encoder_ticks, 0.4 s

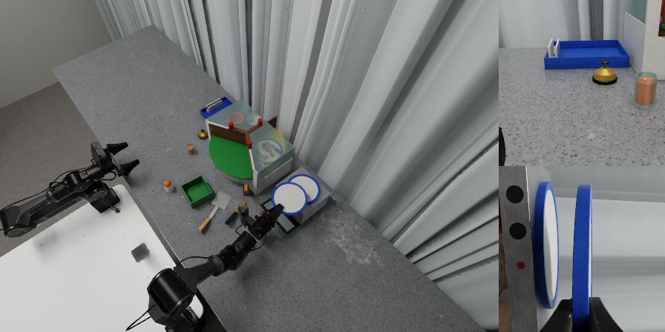R joints 2 94 -38 -5 -50 -83, 458 -258 134, 99 10 0, 0 -1 100, 6. L joints -4 1 2 8 6 -11, 177 312 93, 100 -5 -6, -5 -100 0, 100. Camera 111 -516 1065, 34 41 -84, 77 -64 0
2076,3115,1613,1990,1475,1102,6,2000,2060,2070,2140,2119,1925,100

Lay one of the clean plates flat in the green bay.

2130,2957,1719,1989,1550,1110,0,2000,2060,2070,2140,2119,1925,100
